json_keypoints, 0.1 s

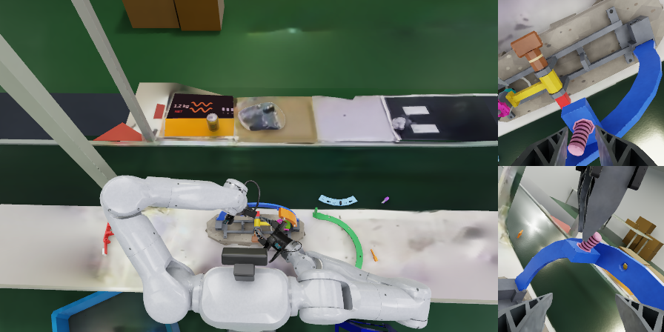R 298 -31 227, 70 70 -14, 66 -57 49, 44. L 339 33 258, 24 -10 -97, 45 89 2, 20. Camera -124 -32 1317, 53 4 -85, 3 -100 -2
{"right": {"points": [213.9, -115.2, 243.4, 276.7, -13.0, 211.0, 319.3, -49.4, 242.6]}, "left": {"points": [311.0, 44.7, 374.1, 348.3, 50.9, 258.5, 330.5, 15.3, 257.7]}}

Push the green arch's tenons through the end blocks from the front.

{"right": {"points": [213.7, -115.1, 243.4, 276.3, -12.8, 210.9, 319.4, -49.6, 242.8]}, "left": {"points": [311.0, 44.7, 373.9, 349.6, 53.5, 258.4, 329.2, 12.6, 257.5]}}
